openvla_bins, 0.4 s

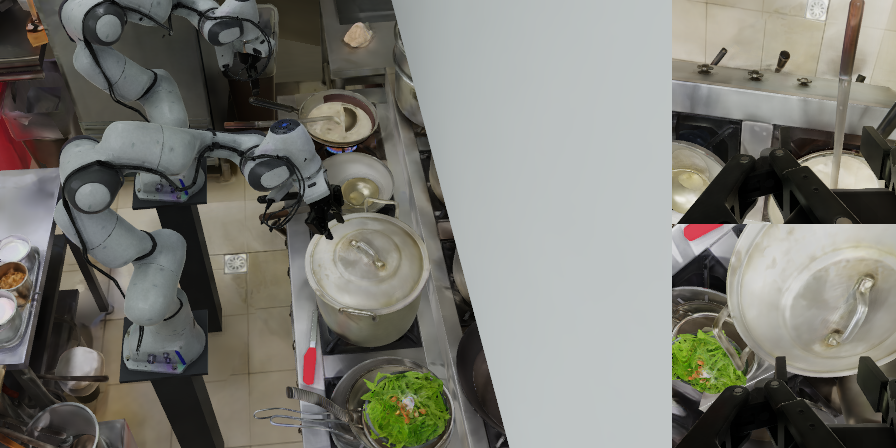R -4 11 1891, 33 69 64, 49 -71 51, 54. L -267 -447 2387, 3 64 77, -23 -74 63, 55. Camera 1968, 0 -61 -79

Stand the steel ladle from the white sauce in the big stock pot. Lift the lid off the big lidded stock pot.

148 120 171 130 144 158 158 106 146 191 124 110 137 159
